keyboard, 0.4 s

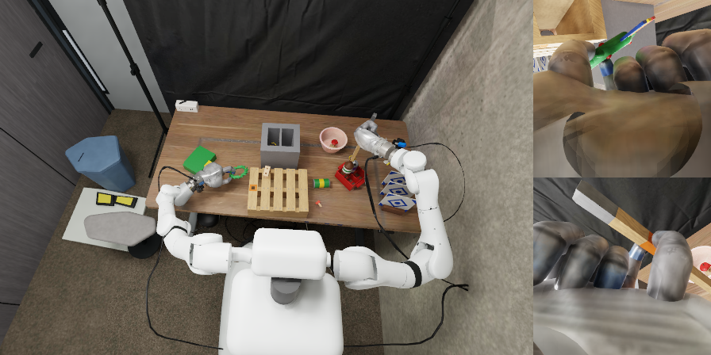R 428 936 742, 36 25 90, 92 7 -39, 11, tips -44 -159 215, -46 -192 218, -19 -163 136, 2 -167 131, 22 -172 125. L -169 1261 693, 72 67 19, 30 -54 79, 10, tips -37 152 211, -41 188 216, -11 152 137, 10 155 132, 31 158 127. Camera 1379, 0 88 48, 100 -1 0

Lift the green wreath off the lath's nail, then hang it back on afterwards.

R> f6 s1 x11 L> x10
